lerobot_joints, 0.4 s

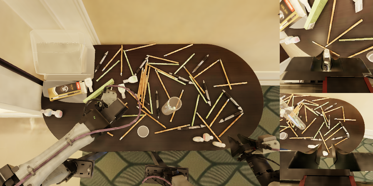R joints -76 95 74 -73 -64 -93, 202 -472 169, 87 24 -44, 27 -96 -1, 37. L joints -41 92 67 -59 -26 -33, 244 96 92, 36 27 -89, -5 -95 -30, 16. Camera 195 -85 822, 24 2 -97, 8 -100 0
{"right_j1.pos": -75.9, "right_j2.pos": 94.7, "right_j3.pos": 74.5, "right_j4.pos": -73.1, "right_j5.pos": -63.9, "right_j6.pos": -93.1, "right_grip.pos": 43, "left_j1.pos": -40.7, "left_j2.pos": 92.2, "left_j3.pos": 66.9, "left_j4.pos": -58.5, "left_j5.pos": -26.0, "left_j6.pos": -33.0, "left_grip.pos": 18}

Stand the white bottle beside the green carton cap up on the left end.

{"right_j1.pos": -75.9, "right_j2.pos": 94.7, "right_j3.pos": 74.5, "right_j4.pos": -73.1, "right_j5.pos": -63.9, "right_j6.pos": -93.1, "right_grip.pos": 43, "left_j1.pos": -32.5, "left_j2.pos": 71.0, "left_j3.pos": 46.6, "left_j4.pos": -42.3, "left_j5.pos": -52.3, "left_j6.pos": -58.1, "left_grip.pos": 0}
